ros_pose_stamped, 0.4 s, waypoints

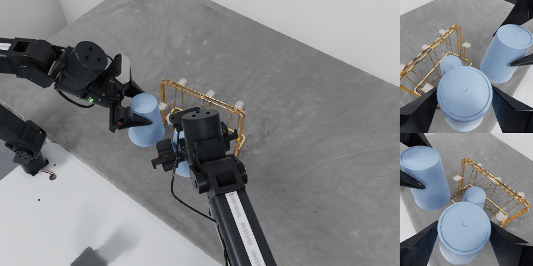R 186 -68 226, 45 62 -64, 83 -55 5, 65. L 188 48 234, 52 -57 -63, -73 -68 1, 64. Camera -170 -358 896, 47 34 -82, 60 -80 1
right_pose: {position: {x: 0.1864, y: -0.0676, z: 0.2257}, orientation: {x: -0.791, y: -0.440, z: -0.386, w: 0.180}}
right_gripper: {position: 0.0647}
left_pose: {position: {x: 0.1883, y: 0.0483, z: 0.2341}, orientation: {x: 0.828, y: -0.361, z: 0.392, w: 0.174}}
left_gripper: {position: 0.0639}

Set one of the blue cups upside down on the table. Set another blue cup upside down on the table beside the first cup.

right_pose: {position: {x: 0.1572, y: -0.0601, z: 0.1378}, orientation: {x: -0.776, y: -0.457, z: -0.394, w: 0.185}}
right_gripper: {position: 0.0233}
left_pose: {position: {x: 0.1554, y: 0.0347, z: 0.1443}, orientation: {x: 0.802, y: -0.402, z: 0.393, w: 0.203}}
left_gripper: {position: 0.0235}
